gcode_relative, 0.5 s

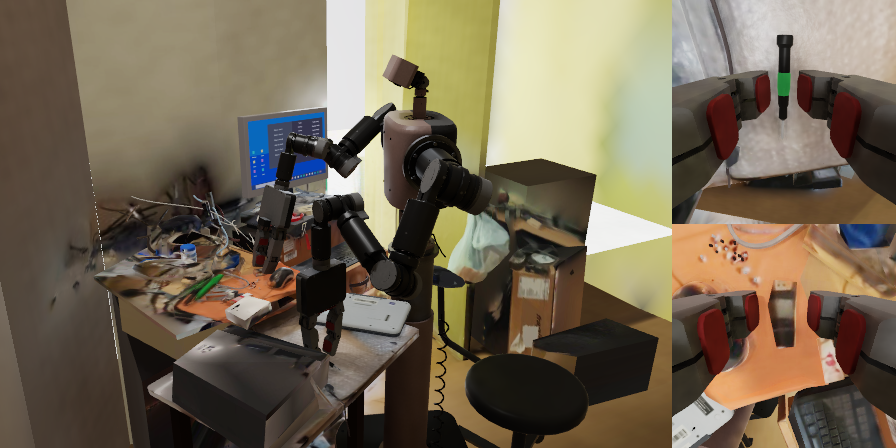R 487 -24 118, 25 15 -96, 42 -91 -3, 57. L 327 358 20, 0 0 -100, -80 -61 0, 34. Camera 440 1775 919, -10 -93 -34, -99 10 0

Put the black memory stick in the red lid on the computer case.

T1 G91 G1 X-0.6 Y0.6 Z-3.9 A0.0 B0.0 C0.0 S56.3
T2 G91 G1 X0.1 Y-0.3 Z-2.4 A0.0 B0.0 C0.0 S32.0
